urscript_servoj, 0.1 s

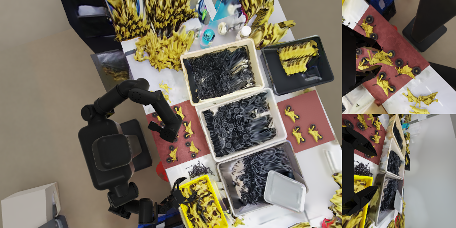R joints 22 -9 -48 -161 -27 63 37, 370 -335 195, 93 26 -26, 27 -96 0, 94. L joints 57 172 56 -99 -15 -48 -45, 343 -1 74, 7 4 -100, 71 70 8, 50. Camera 343 -13 1511, 3 8 -100, 94 -34 0
servoj([0.3915, -0.1596, -0.8349, -2.8016, -0.4745, 1.0993, 0.6537]) # right
rq_move(0) # right
servoj([0.9993, 3.0047, 0.9838, -1.7240, -0.2685, -0.8427, -0.7781]) # left
rq_move(120) # left

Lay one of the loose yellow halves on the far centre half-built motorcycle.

servoj([1.0998, 3.0284, 1.0633, -1.6458, -0.3129, -0.9167, -0.8351]) # left
rq_move(153) # left
